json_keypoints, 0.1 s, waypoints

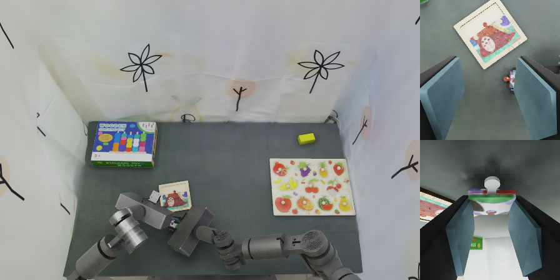R 362 122 36, 36 57 -74, -85 53 0, 28. L 395 168 130, 38 -19 -90, -45 -90 0, 40. Camera 19 -17 1295, 47 1 -88, -1 -100 -2
{"right": {"points": [319.5, 53.3, 124.9, 382.7, 109.0, 36.2, 342.3, 134.6, 36.4]}, "left": {"points": [349.4, 191.0, 238.4, 382.0, 141.4, 129.9, 408.7, 195.0, 129.9]}}

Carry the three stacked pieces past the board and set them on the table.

{"right": {"points": [329.1, 39.3, 126.5, 390.0, 96.8, 37.6, 351.4, 120.5, 38.0]}, "left": {"points": [349.0, 191.3, 238.1, 382.1, 141.9, 129.8, 408.5, 194.5, 129.9]}}
